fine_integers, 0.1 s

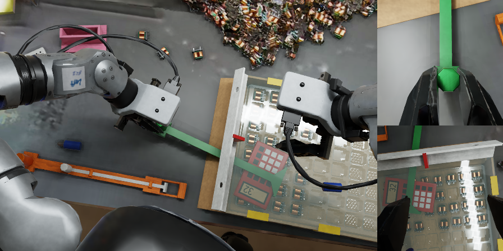R 300 -47 142, -11 48 -87, 98 20 -1, 79. L 220 134 49, 1 -57 -82, -100 -4 2, 18. Camera 100 17 724, 20 11 -97, 47 -88 0
29976,-4740,14214,-17139,-20905,-4339,7883,22042,13414,4916,19155,-18274,5838,1791

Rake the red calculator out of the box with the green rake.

29973,-4729,14215,-17144,-20904,-4338,7969,22265,14261,4826,19390,-18249,5885,0
